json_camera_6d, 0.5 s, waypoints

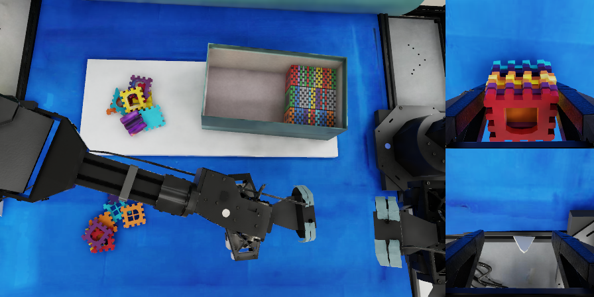R 324 141 531, -4 19 98, 2 -98 19, 58. L 25 137 615, -9 18 98, 8 98 -18, 47. Camera 655, 6 -19 -98
{"right": {"position": [0.324, 0.141, 0.531], "rotation": [-0.999, -0.027, -0.034, 0.020, -0.981, 0.193], "gripper": 0.058}, "left": {"position": [0.025, 0.137, 0.615], "rotation": [0.993, -0.058, 0.105, 0.076, 0.982, -0.175], "gripper": 0.047}}

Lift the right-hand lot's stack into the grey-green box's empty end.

{"right": {"position": [0.324, 0.141, 0.531], "rotation": [-0.999, -0.026, -0.035, 0.019, -0.981, 0.193], "gripper": 0.058}, "left": {"position": [0.047, 0.053, 0.520], "rotation": [0.774, -0.614, 0.154, 0.631, 0.766, -0.119], "gripper": 0.036}}
